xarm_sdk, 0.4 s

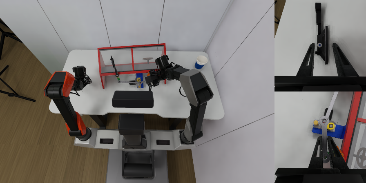R 319 -69 115, 17 66 -73, 80 34 50, 11. L 374 405 29, 66 41 -63, 29 -91 -29, 37. Camera -194 -37 892, 48 3 -87, 4 -100 -2
right.set_servo_cartesian([319.1, -69.3, 114.8, 145.7, -28.3, 131.0])
right.set_gripper_position(90)
left.set_servo_cartesian([374.3, 405.3, 29.5, -155.5, -46.1, -0.8])
left.set_gripper_position(309)

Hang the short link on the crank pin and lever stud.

right.set_servo_cartesian([320.5, -69.7, 112.0, 145.9, -28.3, 130.6])
right.set_gripper_position(0)
left.set_servo_cartesian([374.3, 405.2, 29.5, -155.5, -46.1, -0.8])
left.set_gripper_position(312)
